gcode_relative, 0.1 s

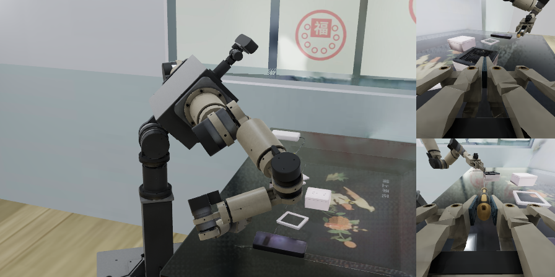R 269 -441 50, 56 79 -27, 82 -58 0, 19. L 476 -129 53, -1 -96 -27, -100 1 0, 0. Base. Camera -158 -1862 856, 20 92 -34, 98 -21 0

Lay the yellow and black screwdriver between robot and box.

T1 G91 G1 X7.7 Y3.8 Z7.1 A1.3 B-2.6 C1.3 S0.0
T2 G91 G1 X0.1 Y-0.6 Z2.7 A-0.4 B-0.2 C0.1 S0.0
